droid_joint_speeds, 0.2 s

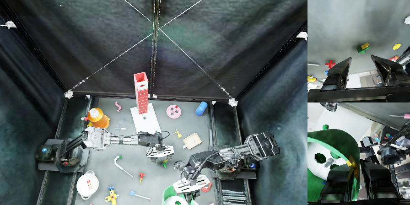R joints 15 -11 3 36 87 87, -220 -181 322, -60 -3 -80, 28 -94 -18, 4. L joints 5 36 -19 -17 61 -87, -15 -82 60, -24 -21 -95, 16 -97 17, 62. Camera -207 7 1226, 44 -2 -90, 4 -100 4

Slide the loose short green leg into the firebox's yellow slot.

[0.00, 0.00, 0.00, 0.00, 0.00, 0.00, 1.00, 0.18, -0.05, 0.18, -0.49, -0.15, -0.14, 0.01]
